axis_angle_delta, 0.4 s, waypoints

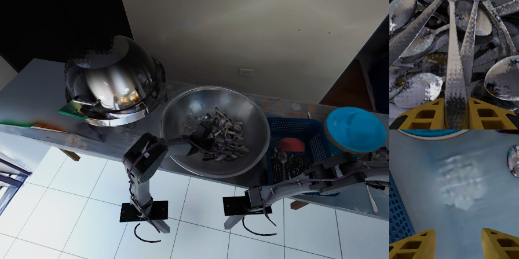R 73 -698 126, 38 -13 -92, -49 -87 -8, 37. L 323 -85 65, 52 -42 -74, -62 -78 0, 14. Camera -185 -3 961, 54 -1 -84, -5 -100 -2

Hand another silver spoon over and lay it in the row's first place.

right position: 5.0 7.0 4.2; rotation: 0.44 0.43 -0.78 17.1; gripper: 3.8
left position: -0.2 -0.8 4.1; rotation: -0.64 -0.66 -0.40 4.9; gripper: 0.0
